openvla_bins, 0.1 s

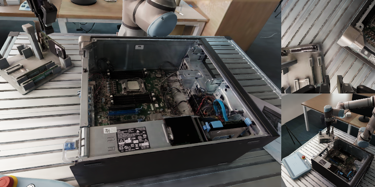R -265 -188 484, -16 60 78, 70 63 -34, 16. Camera 493, 13 -65 -75

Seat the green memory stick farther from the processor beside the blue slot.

123 141 142 127 127 126 47
